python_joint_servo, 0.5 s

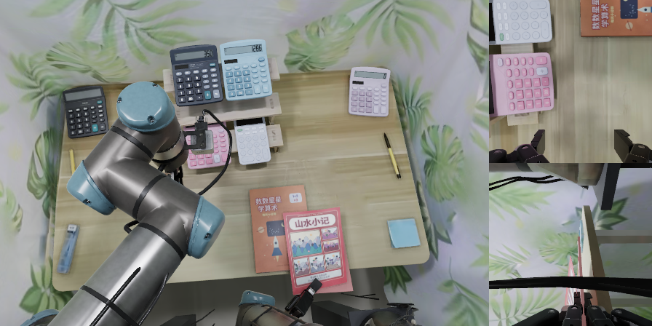R joints 162 -54 131 -78 -149 90, 153 -148 23, 66 -76 0, 0 1 -100, 4. L joints 53 -94 114 -109 -89 -126, 433 156 182, -1 3 -100, -100 2 1, 79. Camera 192 27 922, 31 -3 -95, -9 -100 0
right.servo_j([2.823, -0.938, 2.295, -1.357, -2.602, 1.577])
right.gripper.move(0.004)
left.servo_j([0.932, -1.637, 1.987, -1.906, -1.553, -2.190])
left.gripper.move(0.079)

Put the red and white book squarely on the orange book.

right.servo_j([2.852, -0.904, 2.177, -1.272, -2.573, 1.577])
right.gripper.move(0.000)
